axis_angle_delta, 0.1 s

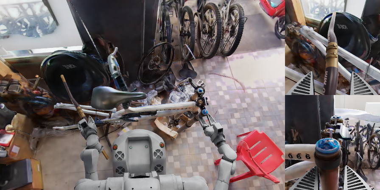R 456 -445 1125, 91 21 -37, 21 -98 -3, 51. L 451 389 1072, 65 39 -65, 53 -85 2, 74. Camera 18 7 2434, 42 -2 -91, -3 -100 1

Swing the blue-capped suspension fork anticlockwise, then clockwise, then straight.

right position: 0.1 -0.1 0.1; rotation: -0.20 -0.93 -0.32 0.1; gripper: 5.1
left position: 0.0 0.0 0.0; rotation: -0.73 0.69 0.03 0.1; gripper: 7.4
